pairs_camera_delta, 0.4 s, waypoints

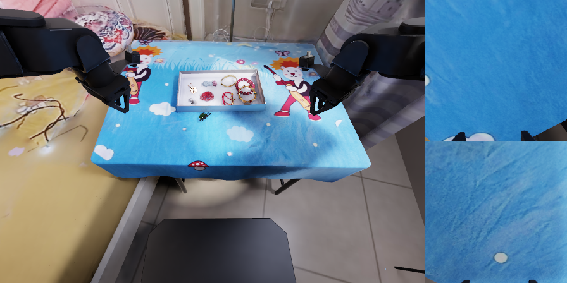R 283 -88 461, 1 51 86, 82 -50 29, 28. L -241 -93 451, 0 49 87, 83 49 -27, 29. Base. Camera 469, 0 -50 -87

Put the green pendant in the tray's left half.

R: position x=+0 y=+2 z=-1 rotation rx=-0.3 ry=-0.2 rz=+0.2 grip=+2 | L: position x=+23 y=-16 z=+8 rotation rx=+3.2 ry=-3.3 rz=-4.7 grip=+21 | base forward=+0 left=+0 turn_left=+0.0
